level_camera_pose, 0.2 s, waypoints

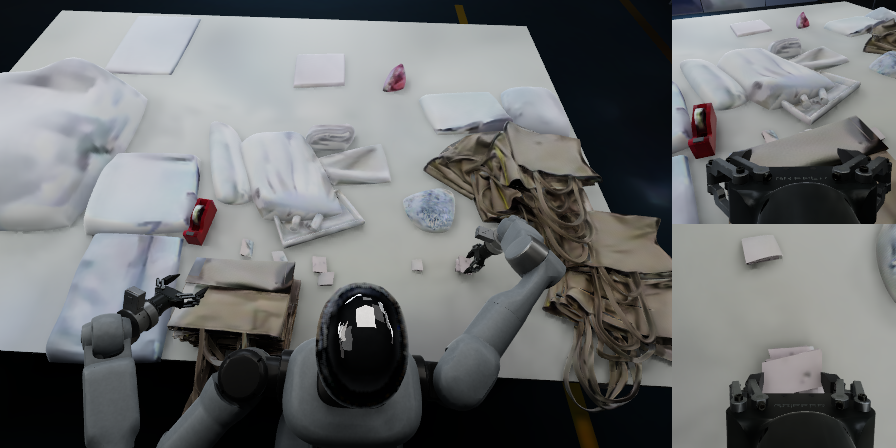R 541 1307 668, -22 97 7, 31 0 95, 66. L -411 1022 465, 33 58 75, 92 0 -40, 102. Camera 1343, 1 84 55, 100 -2 0
R635827417478597507531500595066 L397756366533558575592500460102

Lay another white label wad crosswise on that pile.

R635827418478597507531500595062
